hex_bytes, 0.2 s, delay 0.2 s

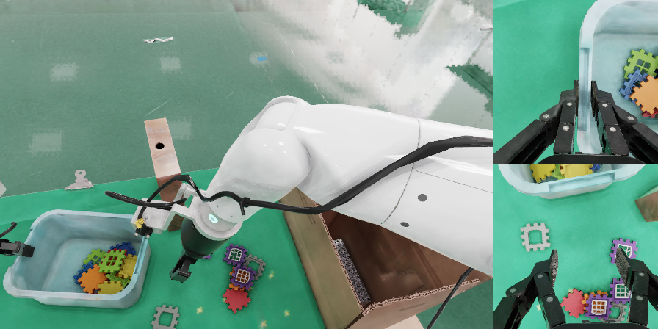R -77 591 237, -30 95 11, 20 -5 98, 64. L -408 637 255, 7 95 31, 100 -7 -3, 13. Camera 745, 8 77 64, 100 -10 0

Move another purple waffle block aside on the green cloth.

69E87A86182A74E82958D800800800800800800F7E
